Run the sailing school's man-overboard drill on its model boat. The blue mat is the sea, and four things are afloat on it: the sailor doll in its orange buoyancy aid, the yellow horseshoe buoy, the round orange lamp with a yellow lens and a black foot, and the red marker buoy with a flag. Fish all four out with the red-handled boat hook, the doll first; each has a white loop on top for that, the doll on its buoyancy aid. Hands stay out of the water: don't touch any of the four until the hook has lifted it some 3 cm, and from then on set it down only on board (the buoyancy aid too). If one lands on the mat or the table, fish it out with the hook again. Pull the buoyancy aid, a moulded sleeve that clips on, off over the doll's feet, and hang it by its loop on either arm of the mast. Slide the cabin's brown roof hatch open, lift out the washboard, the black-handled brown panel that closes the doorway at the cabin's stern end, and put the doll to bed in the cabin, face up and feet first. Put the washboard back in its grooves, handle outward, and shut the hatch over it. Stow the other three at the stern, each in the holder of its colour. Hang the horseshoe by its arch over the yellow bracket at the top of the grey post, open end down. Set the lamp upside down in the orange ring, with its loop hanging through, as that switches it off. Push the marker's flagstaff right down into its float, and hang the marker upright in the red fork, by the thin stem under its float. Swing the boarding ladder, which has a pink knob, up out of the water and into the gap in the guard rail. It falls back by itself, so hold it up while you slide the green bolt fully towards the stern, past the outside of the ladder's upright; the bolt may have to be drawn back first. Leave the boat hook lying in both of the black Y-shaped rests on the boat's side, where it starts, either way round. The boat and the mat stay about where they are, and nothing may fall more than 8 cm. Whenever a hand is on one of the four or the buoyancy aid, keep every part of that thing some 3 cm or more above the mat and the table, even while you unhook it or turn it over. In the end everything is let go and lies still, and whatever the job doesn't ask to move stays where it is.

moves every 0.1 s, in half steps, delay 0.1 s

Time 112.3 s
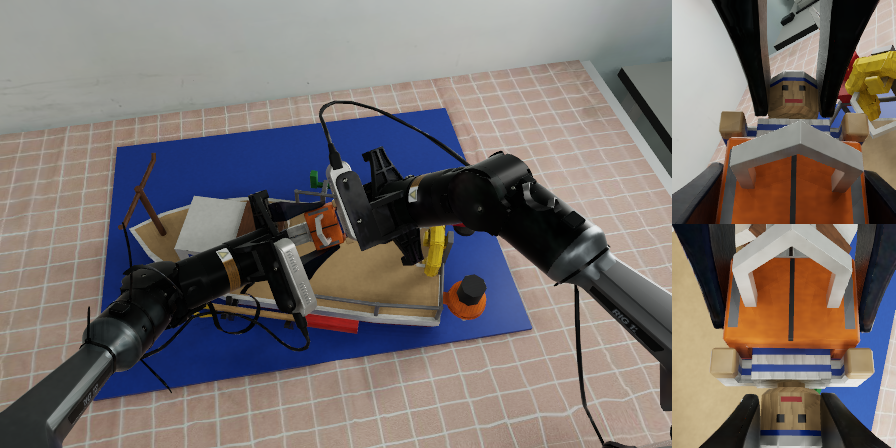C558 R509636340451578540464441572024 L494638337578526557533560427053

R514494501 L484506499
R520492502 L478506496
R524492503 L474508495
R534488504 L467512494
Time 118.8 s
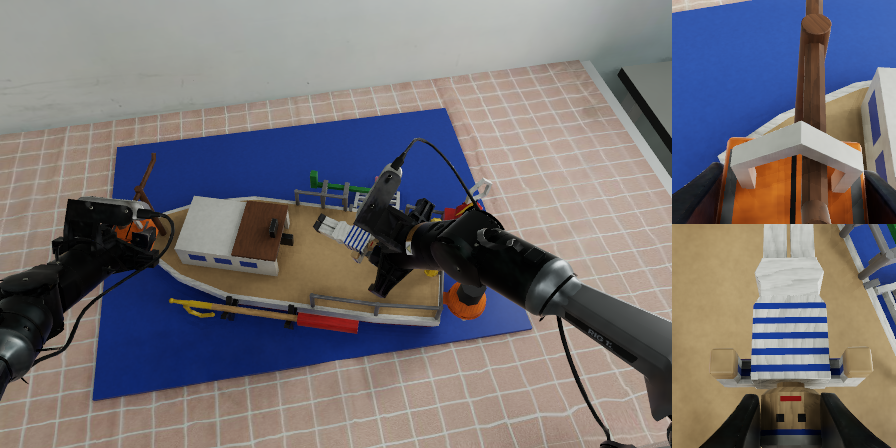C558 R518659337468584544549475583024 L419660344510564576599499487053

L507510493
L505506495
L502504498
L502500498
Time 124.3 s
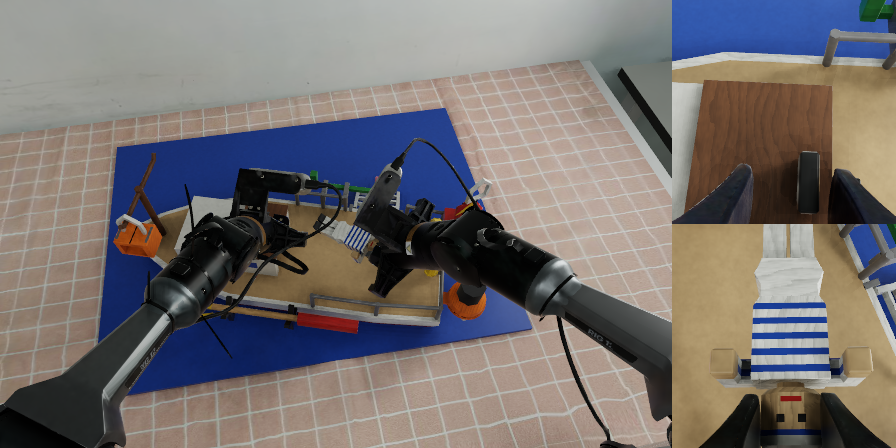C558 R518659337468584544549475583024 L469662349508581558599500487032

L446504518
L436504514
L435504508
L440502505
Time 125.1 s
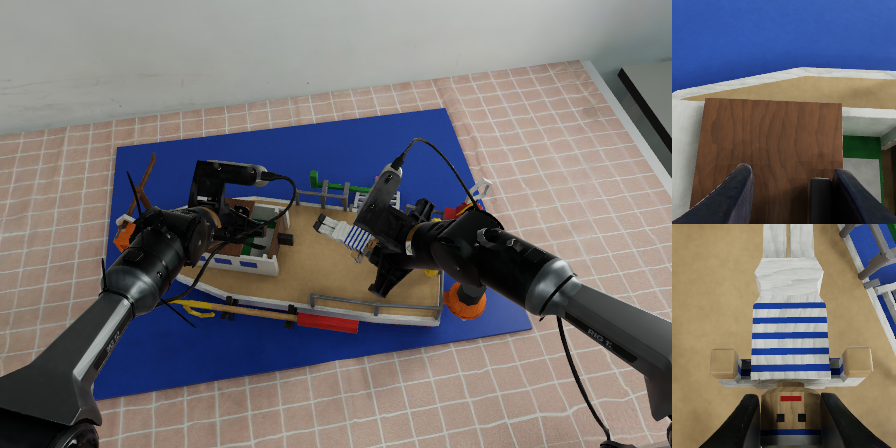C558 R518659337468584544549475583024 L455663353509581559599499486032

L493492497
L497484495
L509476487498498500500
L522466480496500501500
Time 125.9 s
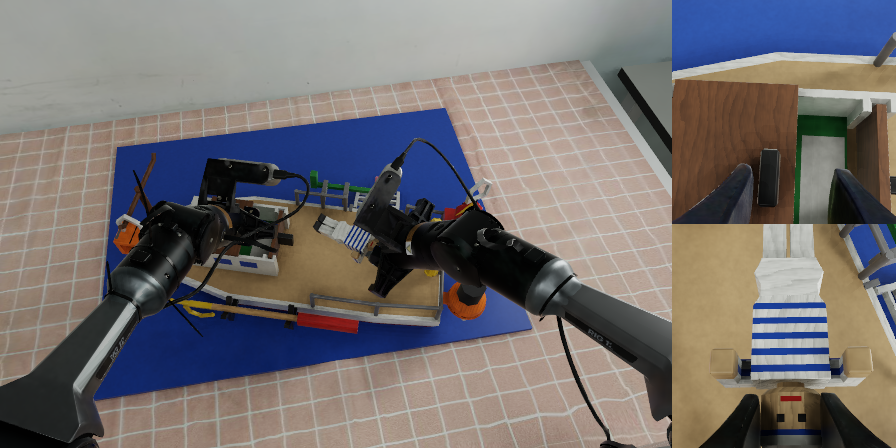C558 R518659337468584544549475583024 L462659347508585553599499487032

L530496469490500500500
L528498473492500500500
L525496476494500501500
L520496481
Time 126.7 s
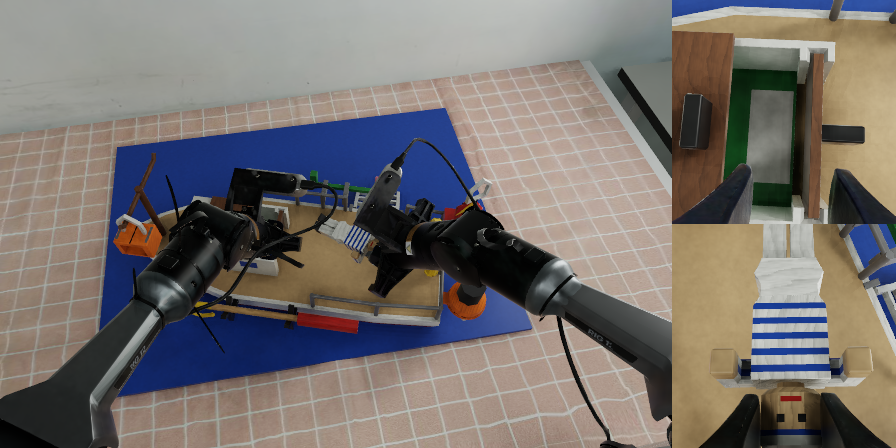C558 R518659337468584544549475583024 L470660341507589546599499487032

L513498486496500501500
L508496491
L503496494
hold
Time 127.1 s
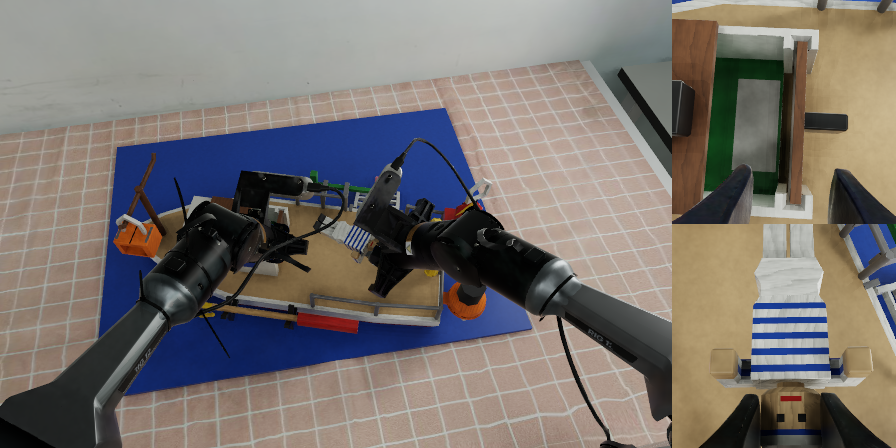C558 R518659337468584544549475583024 L471659340506589544599500487032

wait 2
L502504500
L501508504
L502520511500500500493
L503530517500500500493
L503524515
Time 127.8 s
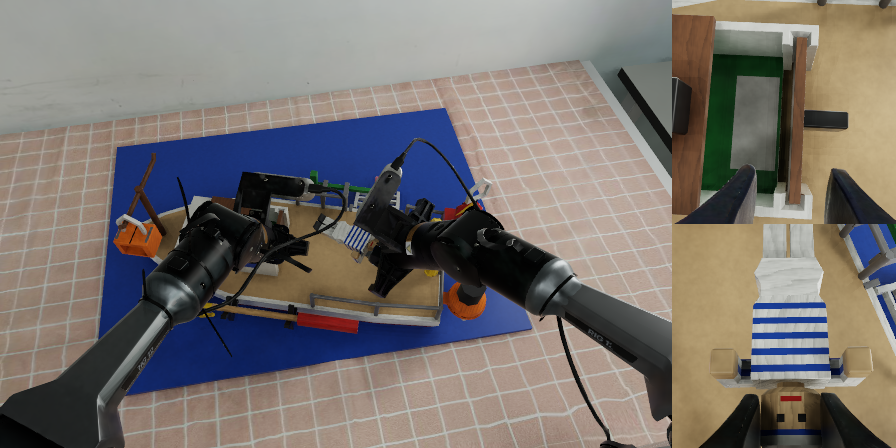C558 R518659337468584544549475583024 L471662340506590543599500487025

L503522517
L501520516
L501520516
L499518516
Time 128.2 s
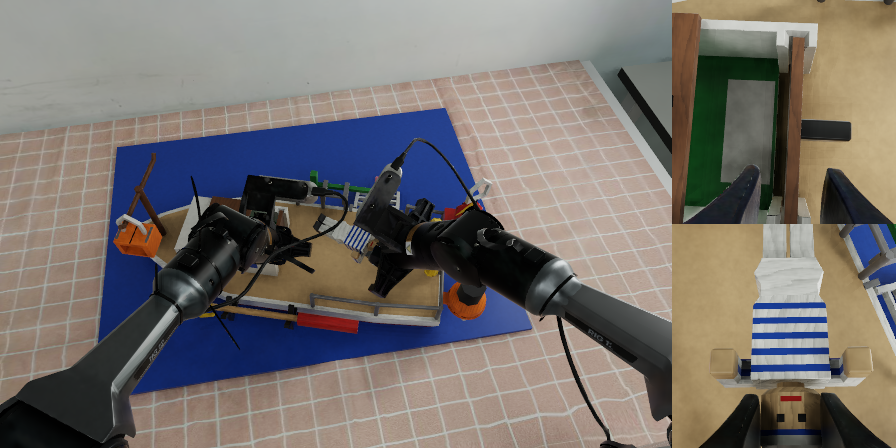C558 R518659337468584544549475583024 L472665342506590543599500487025

L499516514
L499516514
L499514514
L497512514
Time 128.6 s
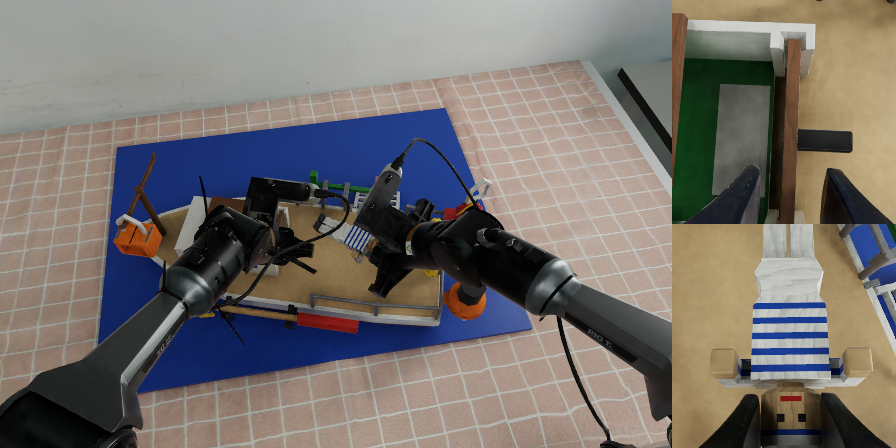C558 R518659337468584544549475583024 L472668343506590543599500486025

L497510514
L496504511
L496500509
L496498509
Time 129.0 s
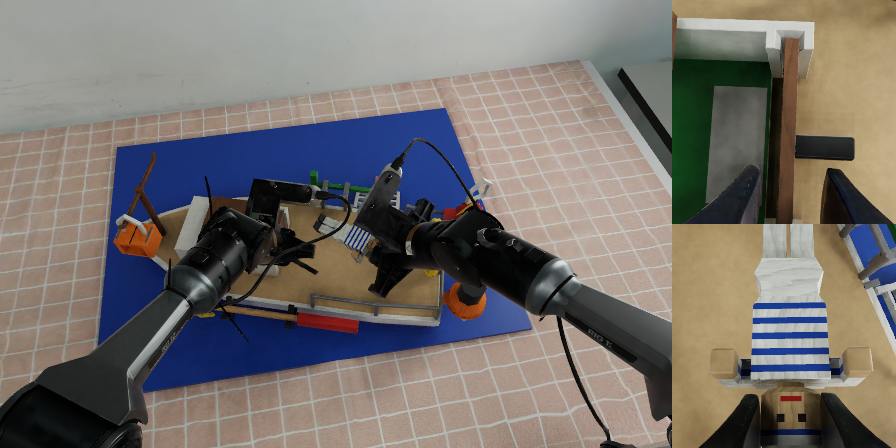C558 R518659337468584544549475583024 L473669344506590543599500486025

L496498509
L496498509504498499474
L497498506502498498474
L497500504502498498488
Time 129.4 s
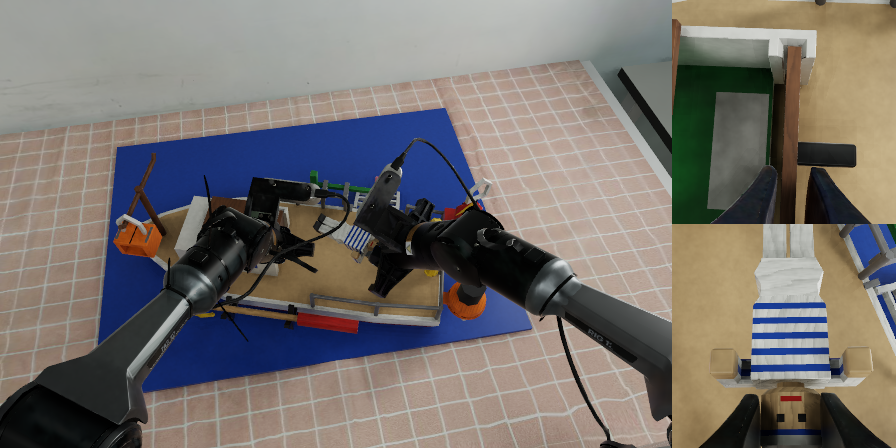C558 R518659337468584544549475583024 L472669344506590544599500487005

L500502500500500498495
L500502500500500498495
L500502500500500500495
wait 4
L500494500
L500486500
L502470498
L502454498
L503434496
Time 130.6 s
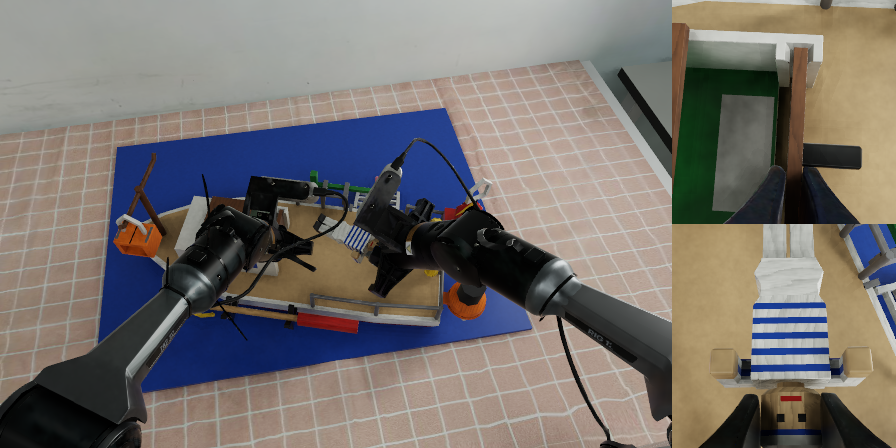C558 R518659337468584544549475583024 L472668345505590544599500488005

L505420497
L505406497
L503400494
L503412494
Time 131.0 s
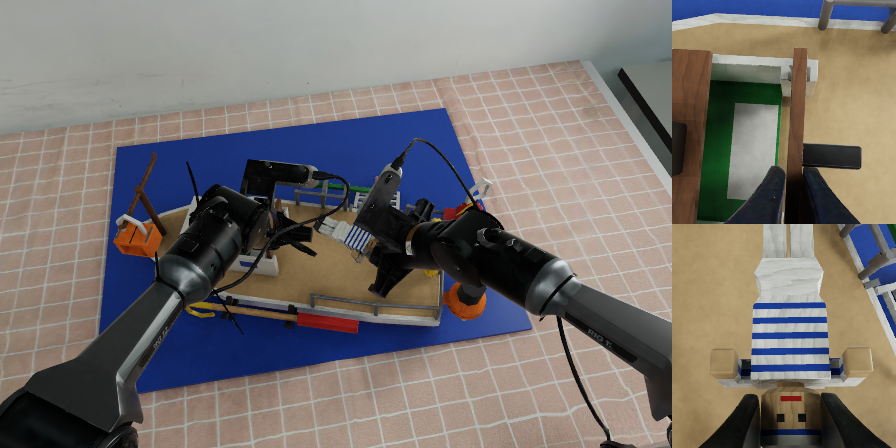C558 R518659337468584544549475583024 L472657345505590543599500488006

L503426494
R493502503498498502490 L494456489
R487506504495494503490 L484474487
R470512508493488505490 L465480489
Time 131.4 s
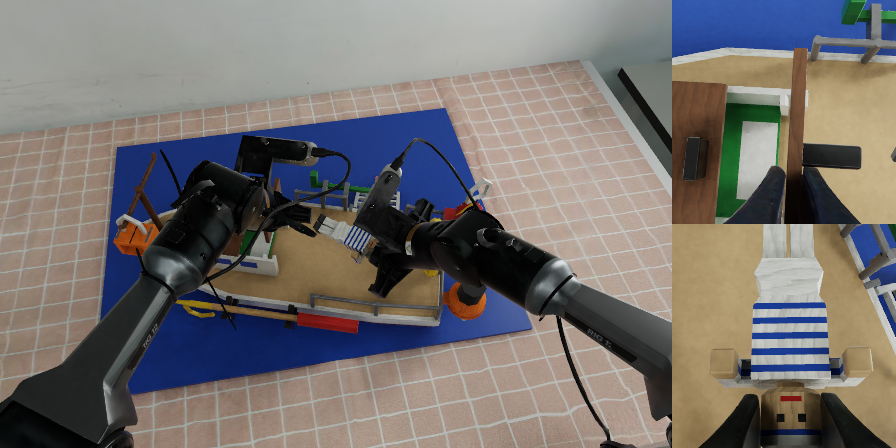C558 R517660337467584543548475584024 L472649346506589545599500488006

R457514514488484508490 L449478490
R443520522486478510490 L433476489
R436524524482474511490 L421476487
R439524521480472510490 L425480486
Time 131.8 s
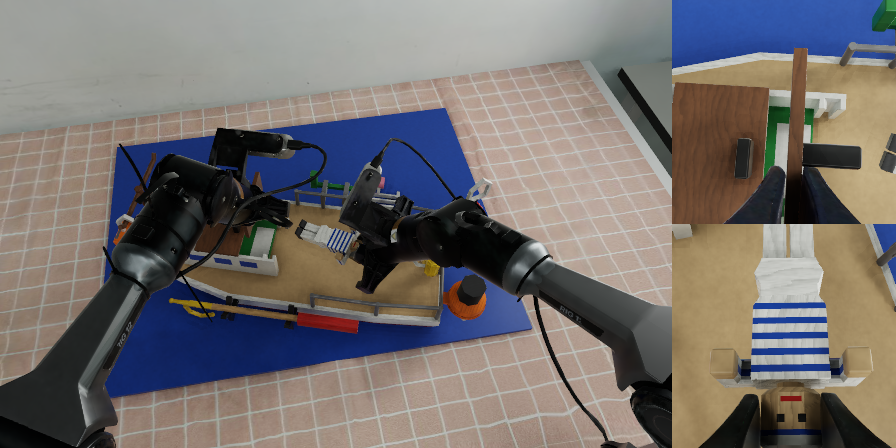C558 R509664340459585533539483591024 L462645347506588546599500488006

R444522516480474508490 L432482485
R458516508484480507490 L452486485
R471510505489486506490 L468490484
R485502501493492505490 L485494483
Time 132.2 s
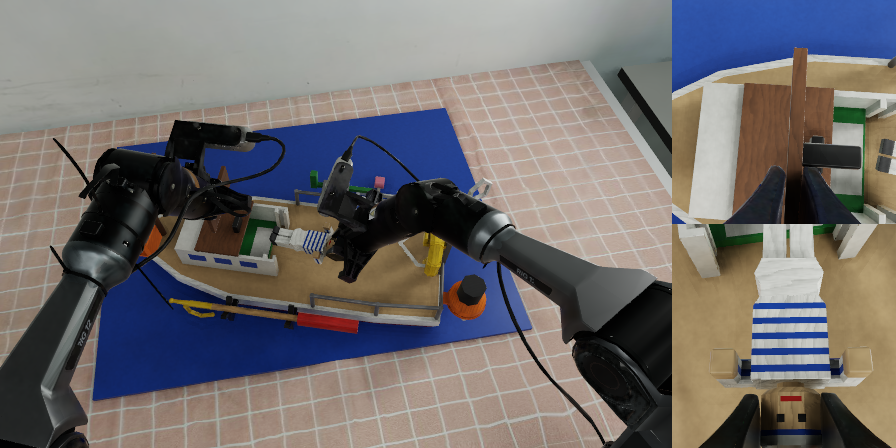C558 R501668343453586520528493596024 L451643347505589546599500488006

R494498499495496503490 L497496483
R498496500 L501498484
R498496498 L503498484
R498496498 L503498484
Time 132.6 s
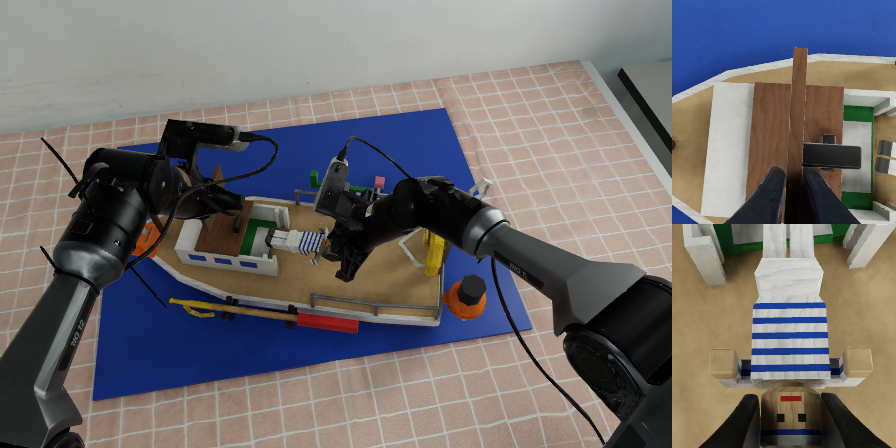C558 R500669343452586519527494596024 L451643346506589546599500488006

R500496498 L503498484
R500496498 L502498488
L502498492
L501500496
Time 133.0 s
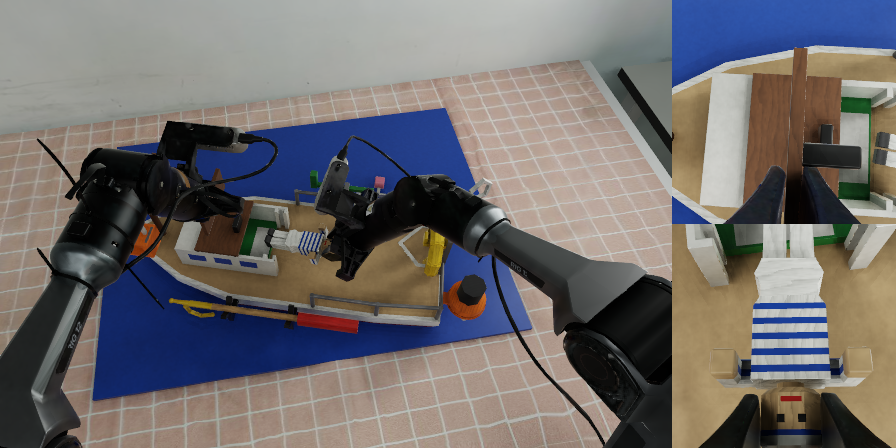C558 R500668343452586518527495596024 L451643345506589544599499488006

hold
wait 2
R493502503
R489506504500498502490
R476512508499496506490
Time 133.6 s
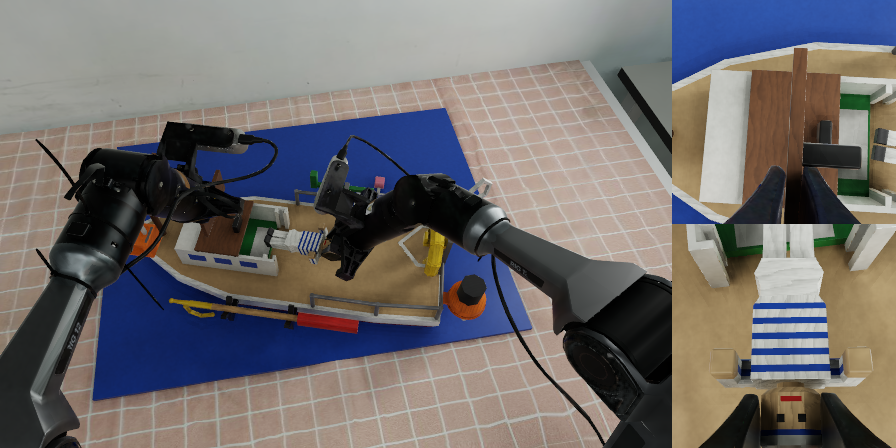C558 R500668344451585518527495596024 L451643345506590544599499488006

R463518511498494508490
R448520516500492510490
R437520519500492512490
R431514521501492515490
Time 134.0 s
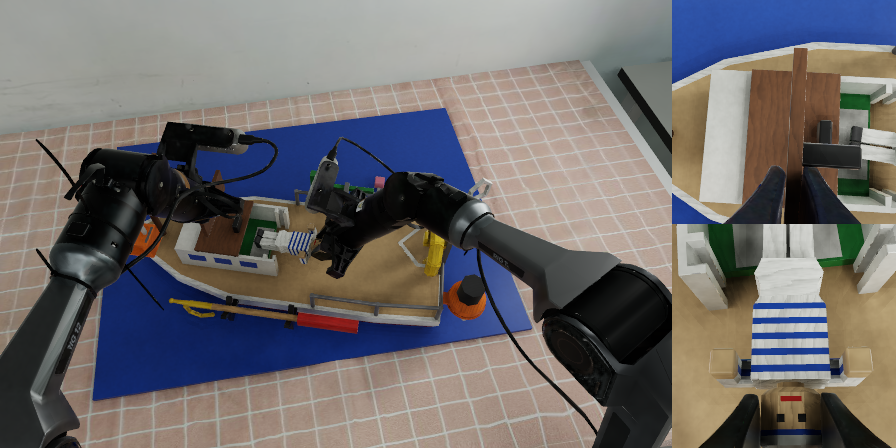C558 R492673346446583513523499597024 L451643345506590544599499488006

R425510520501492515490
R427506519502492513490
R434502516502494511490
R454500507501496506490
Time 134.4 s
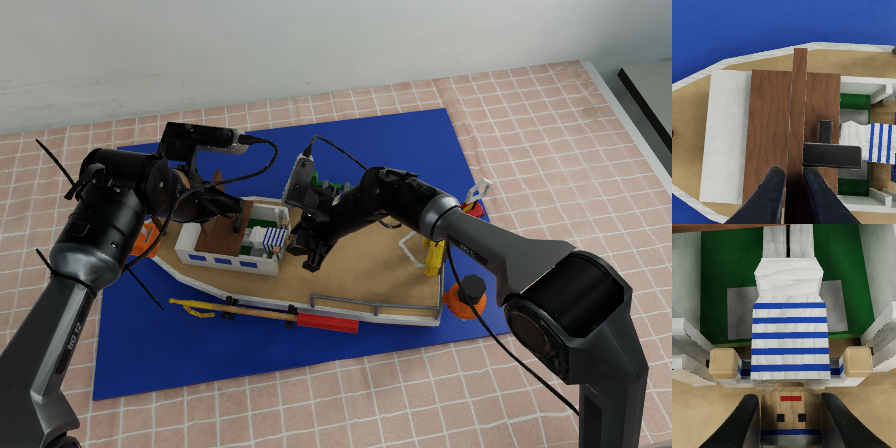C558 R482675350441580512520500598024 L451643345506590544599499488006

R461500503501496504490
R465502499
R467502500500496502490
R472502497
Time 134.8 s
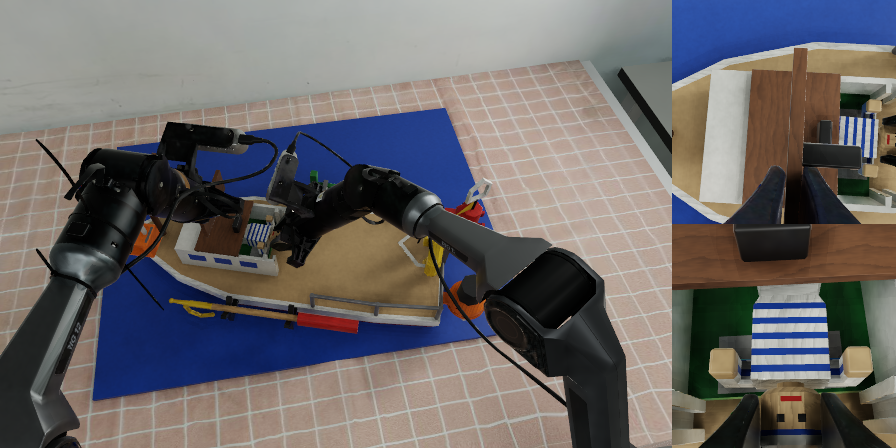C558 R477675351439578512518499598024 L451643345506590544599499488006

R478502498
R480502498498498502490
R480504498
R482506497
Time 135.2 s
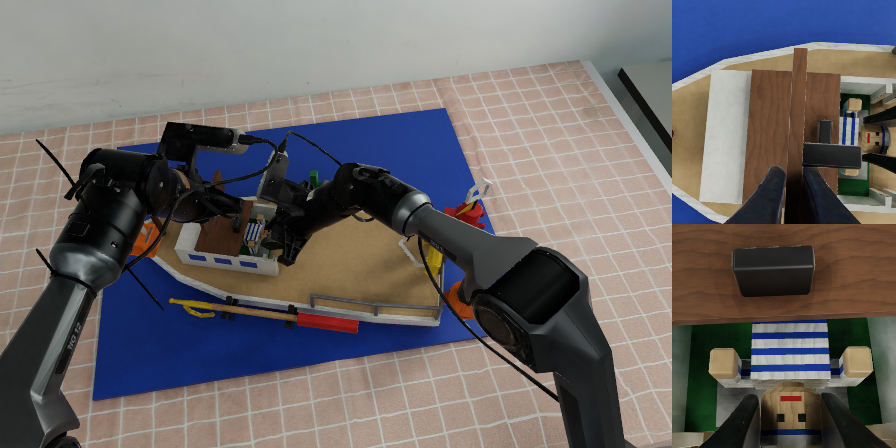C558 R474676352438578511517500599024 L451643345506590544599499488006

R487504495
R489504496
R493502495
R495502495
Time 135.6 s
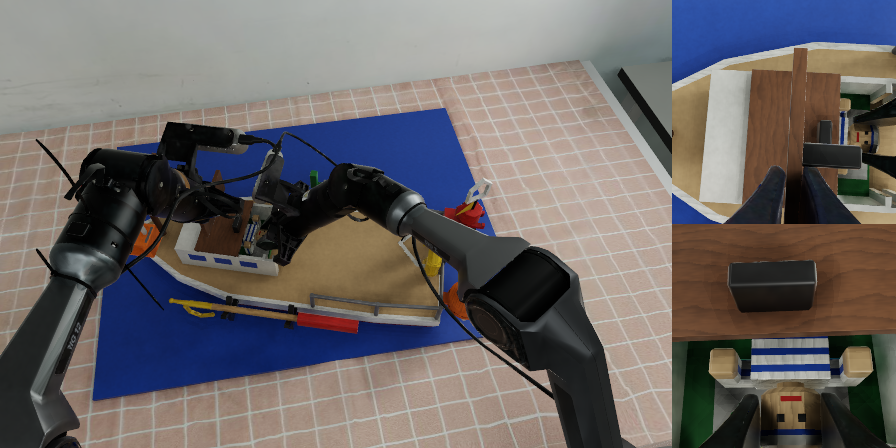C558 R472676352438577510516500599024 L451643345506590544599499488006

R497502493
R497502495
R497502495
R497502493
R497502495
R499502496
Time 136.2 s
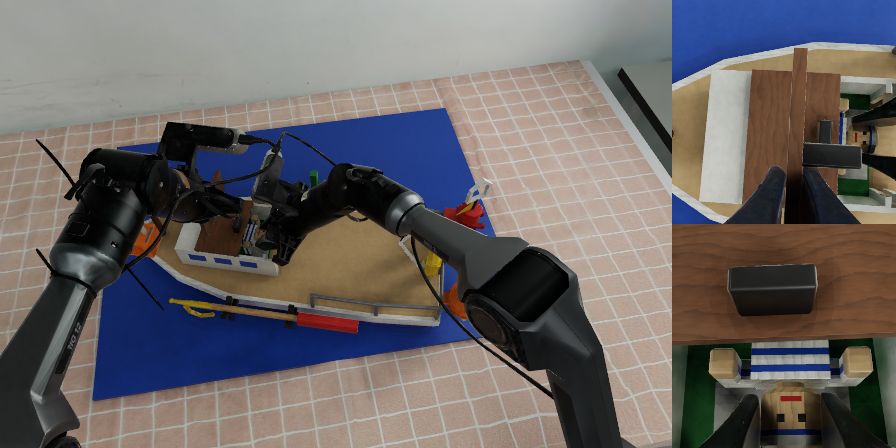C558 R472676352437577510517501599024 L451643345506590544599499488006

hold
hold
hold
R500500498502498500514
R500500498502500500505
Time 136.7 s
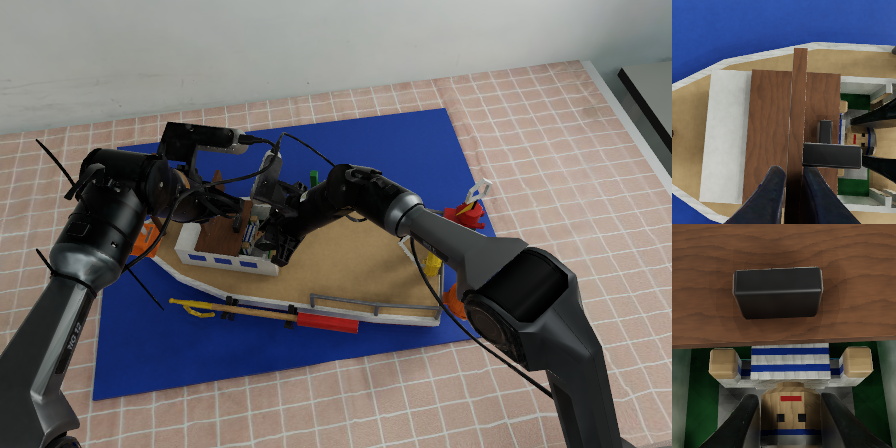C558 R471676352438577510517501599028 L451643345506590544599499488006

hold
hold
R501496506
R501494506
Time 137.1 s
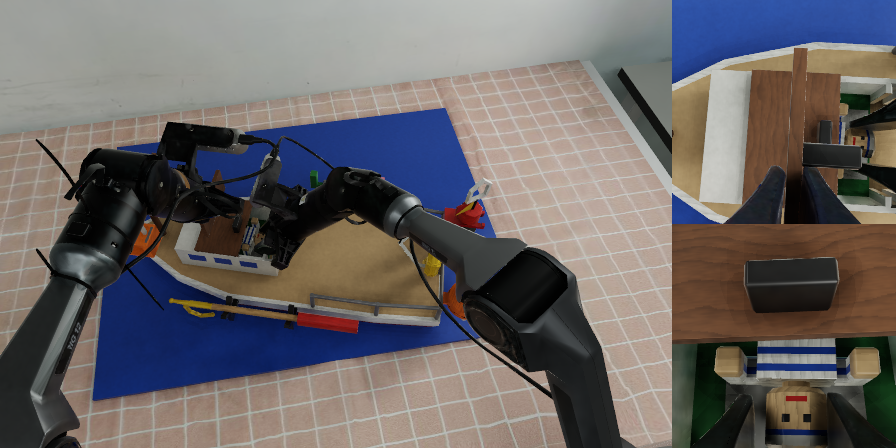C558 R471677351438578509516501599029 L451643345506590544599499488006

R499494504
R506490501
R510486500
R523472496
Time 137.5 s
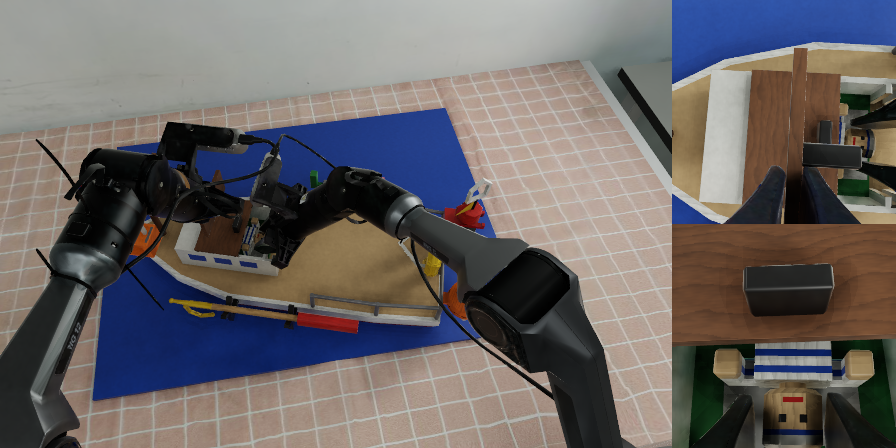C558 R472676351438577510516500599029 L451643345506590544599499488006

R535460497
R557450501496506497500
R572446506494510497500
R592454522489526492500 L510502500
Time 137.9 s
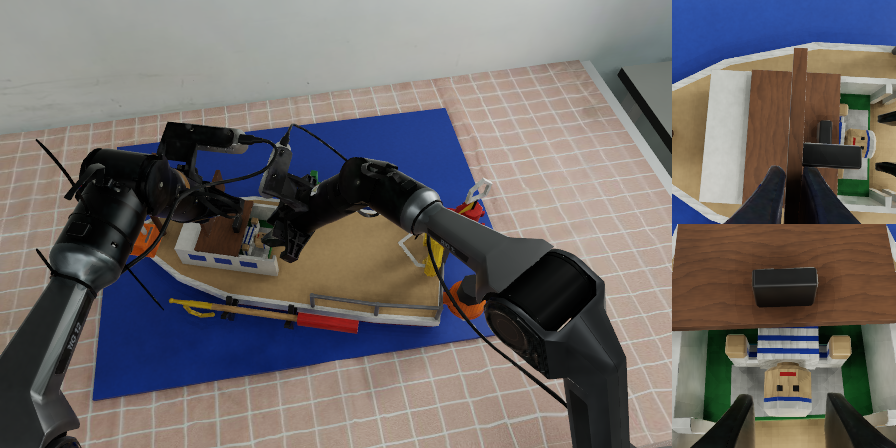C558 R478667351437577513518499598029 L451643345506590544599499488006

R607464535485542491500 L518506499
R620478552480558488500 L537514497
R627488561478568488500 L556520494
R626498567478574488505 L570530495
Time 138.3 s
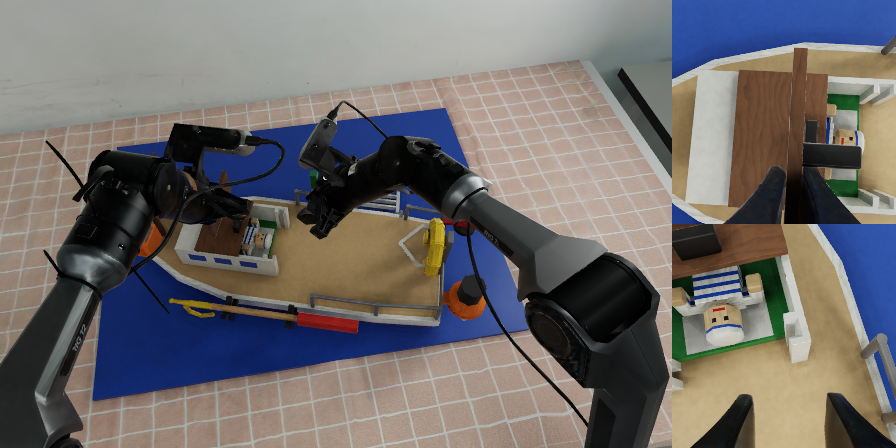C558 R496661359446581524544503590029 L456644344507589544599499487006

R624506567480578488505 L576536496
R615514567484578489505 L569544501
R611516568485580491500 L560548503
R603522571489580492500 L544544506
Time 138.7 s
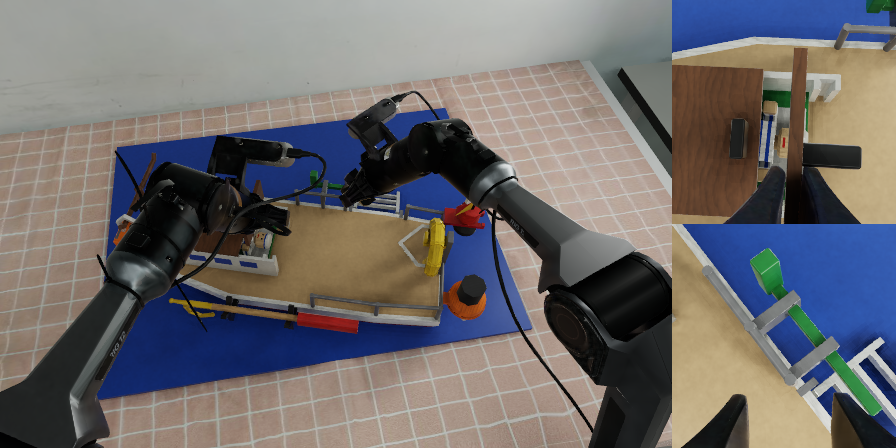C558 R514661368465586536578505563035 L468649343507589545599499487006

R598530572491580494500 L531540508
R590548570493582495500 L519530508
R586560570495582495500 L511524506
R573566567497578495500 L506516503
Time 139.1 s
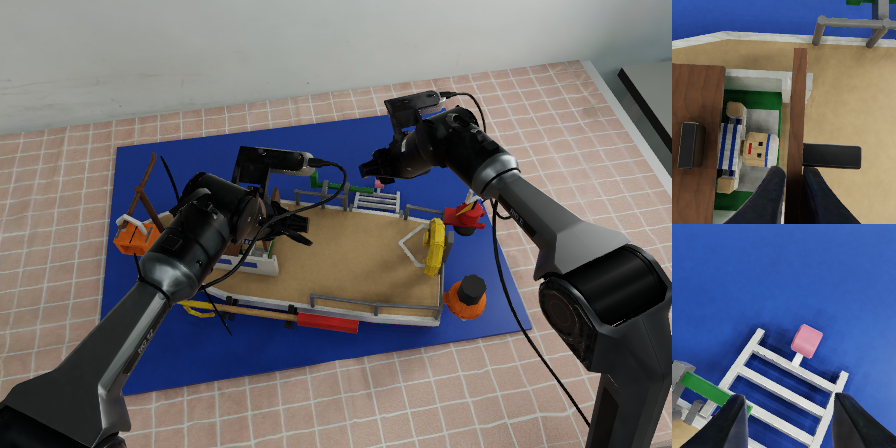C558 R528667379488588546598503519035 L472653344507589545599499487006

R563568563501572494500 L504512503
R550558548501556494500 L502510500
R536546533501542496500 L502510500
R521528518501524496500 L502510500
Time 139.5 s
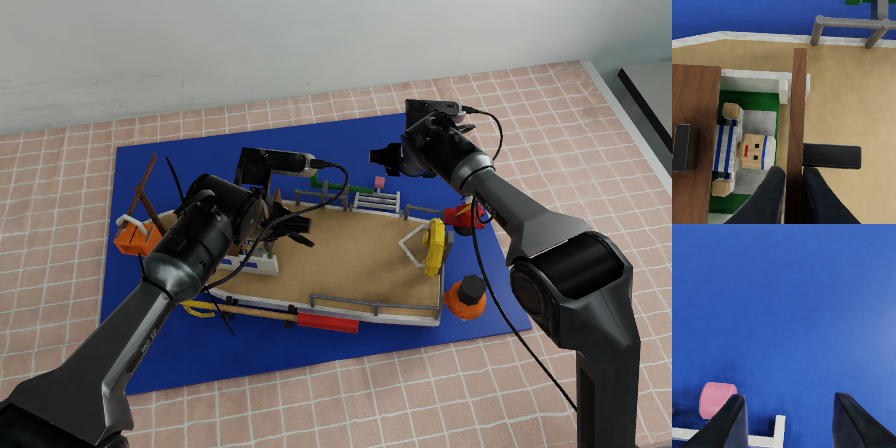C558 R533676386504587548600501491035 L472654344507589545599499488006

R513514509500512498500 L502508502
R507508503498506498500 L500508500
R506506501 L500504500
R506506501
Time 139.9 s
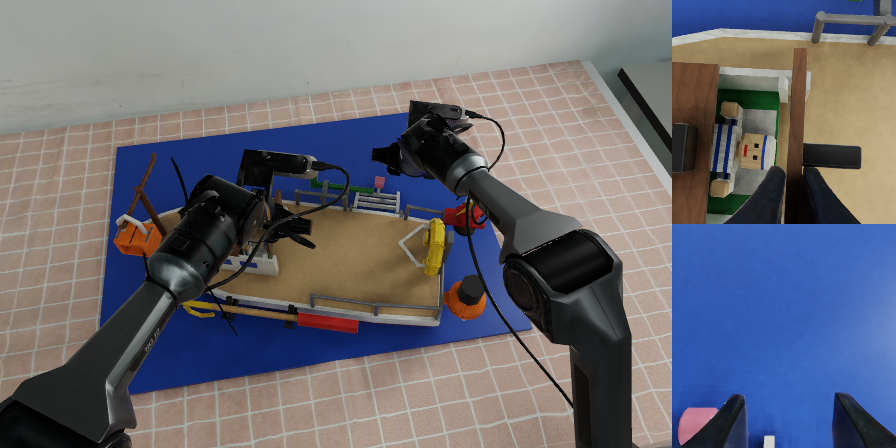C558 R534676387506587549599501487035 L472655344506589544599500488006

R506508499
R504508499
R504506501
hold
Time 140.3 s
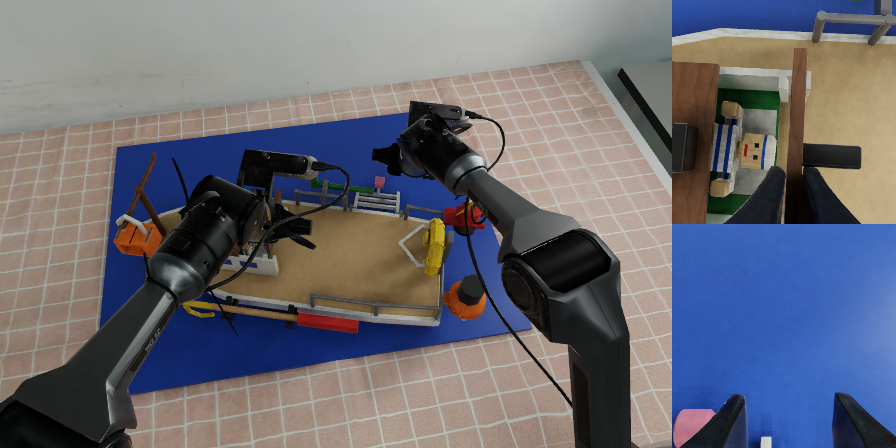C558 R535677387507588548599500486035 L472655344506590544599500488006

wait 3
L500502500
L498504500
L496508499
L496512497
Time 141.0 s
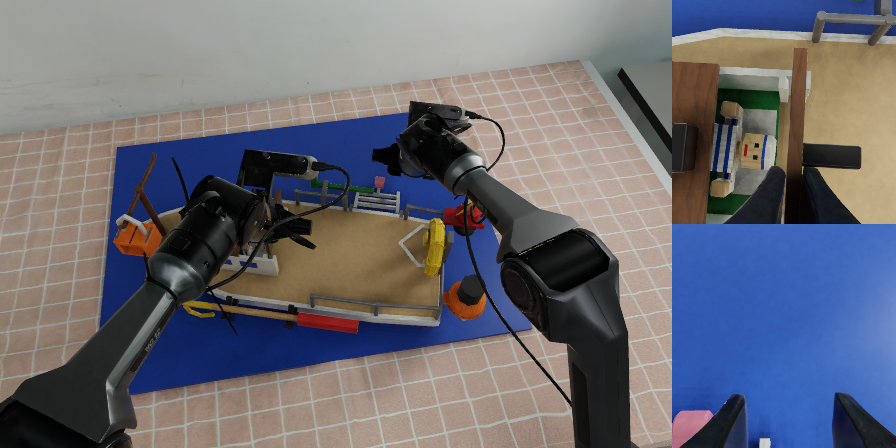C558 R535677387507587548599500486035 L472655344506590544599500488006

L494516497
L496518499
L496514501
L496512501
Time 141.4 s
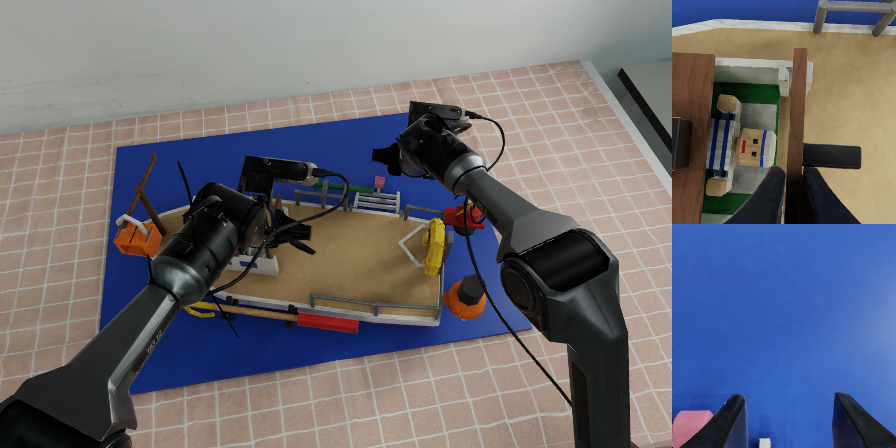C558 R535677387507587548599500486035 L472658344506590544599500487006

L496516499
L496514499
L496512499
L496508499
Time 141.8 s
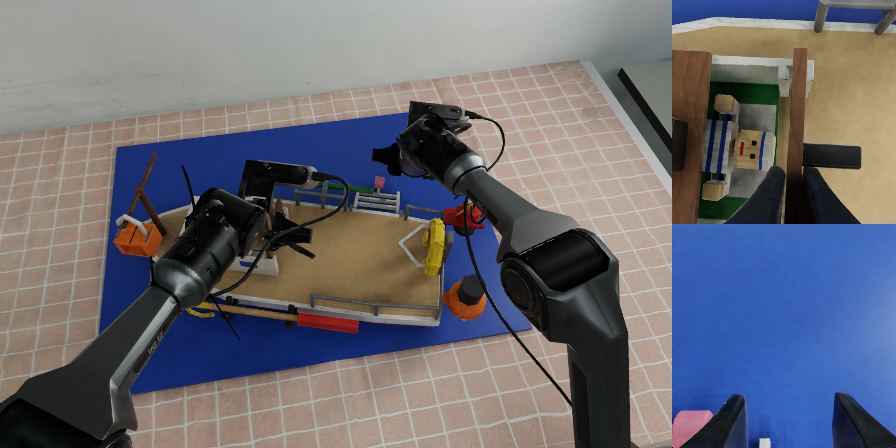C558 R535677387507587548599500486035 L472660344506589545599500487006

L498506500
L496506499
L496506499
L496504499
L498502498
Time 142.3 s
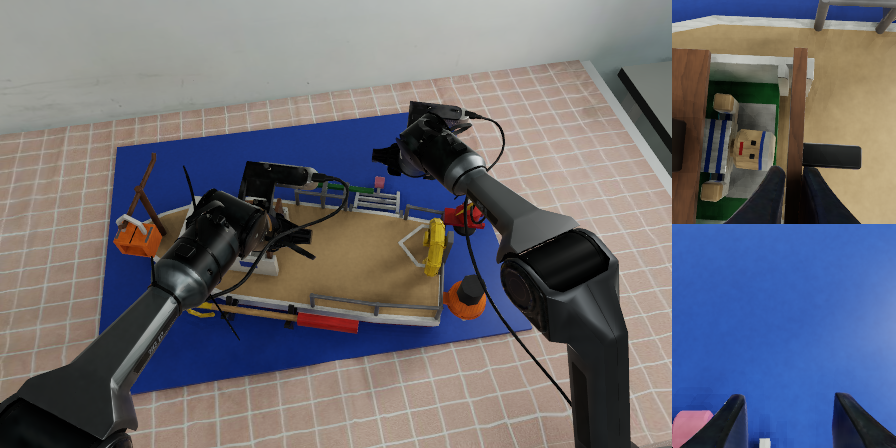C558 R535677387507587548599500486035 L472660344506589545599500487006

L498502500
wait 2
L498506500
L500512500
L500522500
L502532500
L502538500
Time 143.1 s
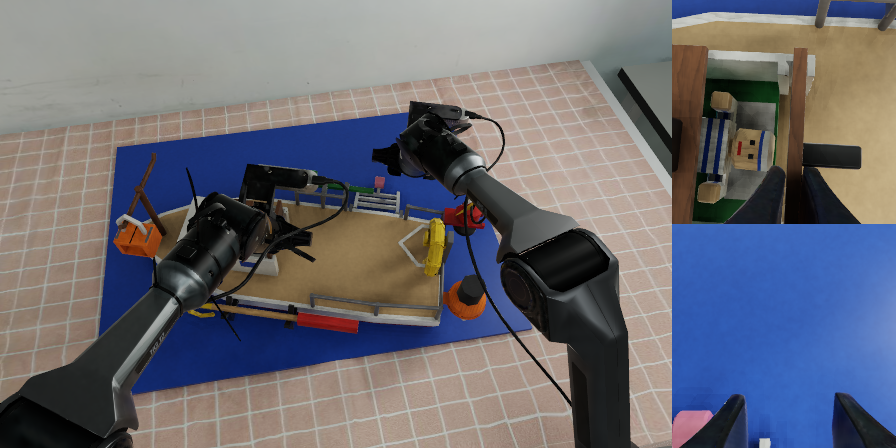C558 R535677387507587548599500486035 L472664344506589545599500487006

L502540502
L500534502
L500526502
L502516502
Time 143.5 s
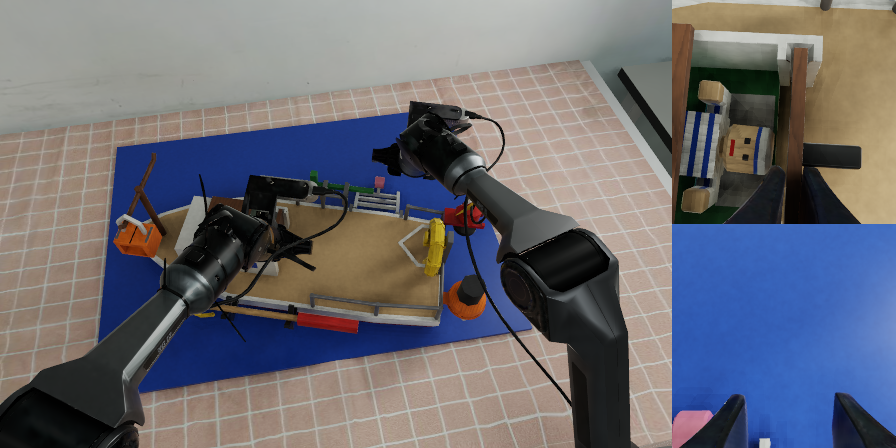C558 R535677387507587548599500486035 L472669344506590544599500487006

L502512502
L500508500
L500506500
L500506500498500500527
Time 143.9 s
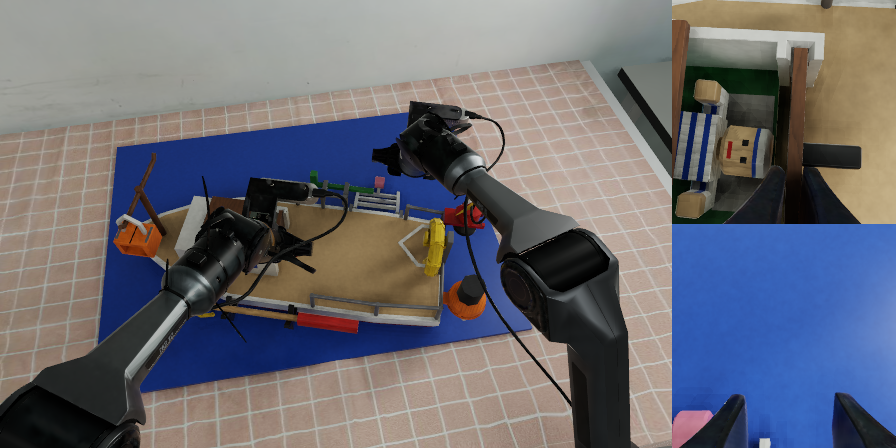C558 R535677387507587548599500486035 L472669344506589545599500488006

L500506500498500500527
L500506498498502500519
hold
hold
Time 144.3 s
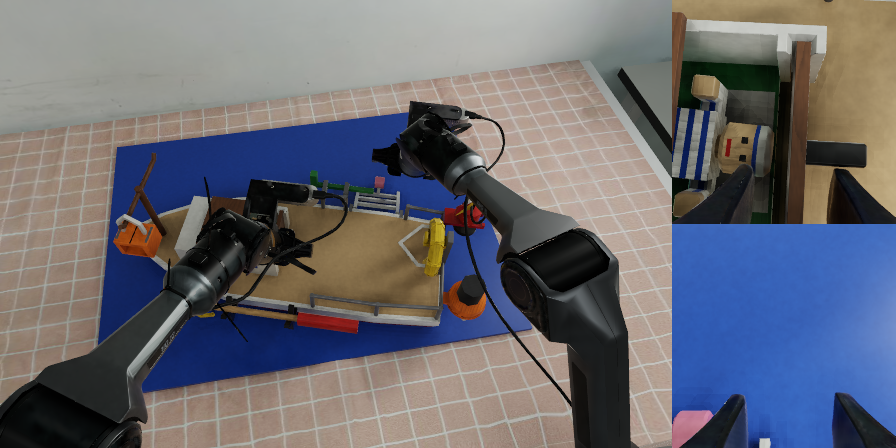C558 R535677387507587548599500486035 L472670344506590544599500487031

L504498501
L502496502
L503486505504500499500
L504476509508500500500
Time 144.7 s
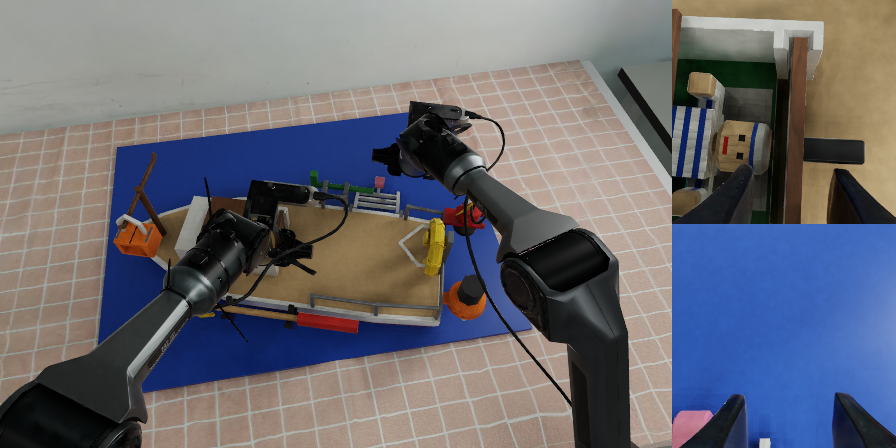C558 R535677387507587548599500486035 L472671344506590543599500487031

L505452517517500497500
L505428525525500497500
L490414533529500495500
L475412534527498495500
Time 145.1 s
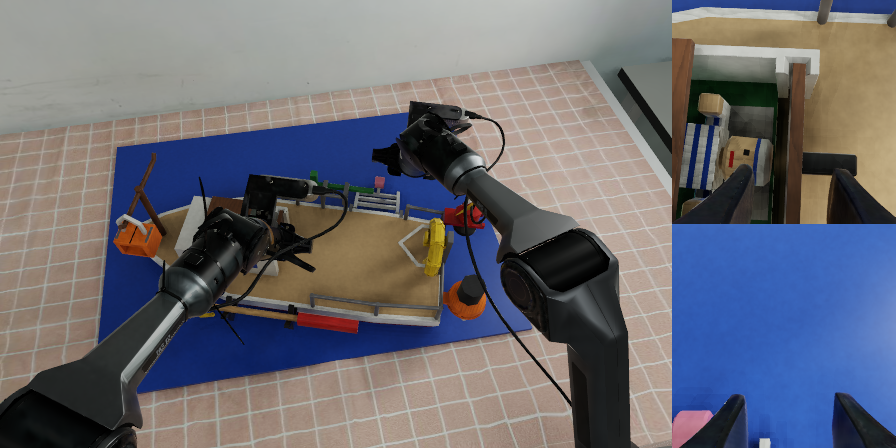C558 R535677387507587548599500486035 L472663347508585552599499487031

L450430529521500496500
L425448528515498499500
L441466519510500500500
L451494509
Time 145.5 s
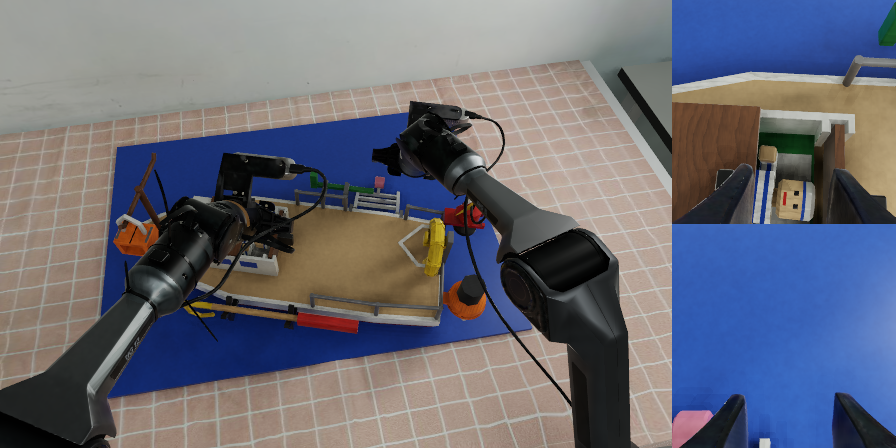C558 R535677387507587548599500486035 L462656351508581558599499487031

L456514506
L469528504
L477534504
L491530502
